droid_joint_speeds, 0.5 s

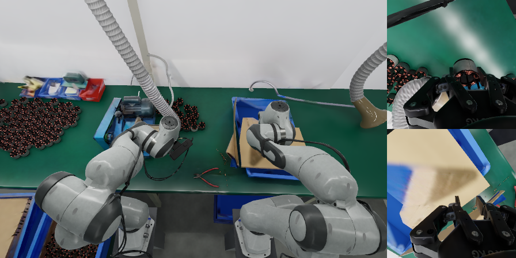R joints 11 -32 -15 -158 -11 127 -40, 356 -328 227, 1 0 -100, -72 70 -1, 36. L joints -11 -22 -19 -159 5 142 -77, 354 149 182, 14 13 -98, -70 71 0, 49. Camera -159 -2 1224, 52 1 -85, 2 -100 0

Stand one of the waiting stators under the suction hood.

[-0.05, 0.15, -0.14, 0.15, -0.01, 0.01, -0.16, 0.59, 0.18, 1.11, -0.32, 0.71, 1.29, -0.07, -1.51, 0.91]
